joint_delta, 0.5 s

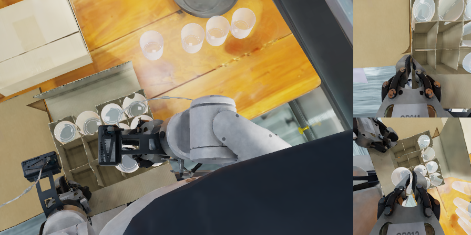R joints -87 -79 39 -105 -73 -33 65, 231 139 154, 3 65 -76, 100 -5 0, 4. L joints 146 -95 -87 -118 87 11 -32, 171 271 72, 51 15 -85, 28 -96 0, 2. Camera 114 49 1115, 17 -1 -98, -8 -100 0

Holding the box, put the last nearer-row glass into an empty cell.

R498508486588441491390496 L500500500500500500500498
